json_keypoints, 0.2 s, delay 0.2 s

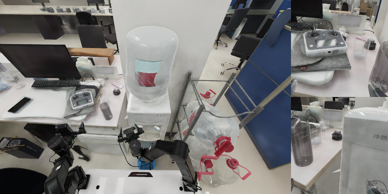R 289 65 130, 93 37 -3, 37 -93 1, 88. L 284 400 168, 99 11 -11, 11 -99 2, 87. Camera -105 -57 834, 69 1 -73, 2 -100 0
{"right": {"points": [177.3, 20.4, 133.3, 268.7, 114.9, 128.9, 308.7, 14.8, 130.2]}, "left": {"points": [165.0, 387.1, 181.4, 289.5, 346.6, 169.2, 277.6, 453.2, 166.8]}}

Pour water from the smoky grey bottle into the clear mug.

{"right": {"points": [213.8, 127.4, 110.6, 307.4, 219.7, 104.9, 345.0, 118.7, 106.6]}, "left": {"points": [165.4, 387.4, 184.4, 289.6, 345.8, 173.3, 279.0, 452.5, 172.1]}}
